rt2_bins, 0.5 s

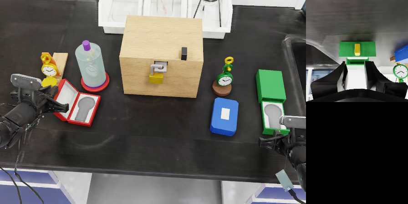R 447 -357 63, 79 -4 -61, 5 100 0, 25. L 530 318 101, 89 -18 -42, 20 98 1, 0. Camera 17 -17 816, 56 4 -82, 7 -100 0

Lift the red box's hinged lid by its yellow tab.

0 128 128 128 128 128 128 184 130 139 119 128 128 128 255
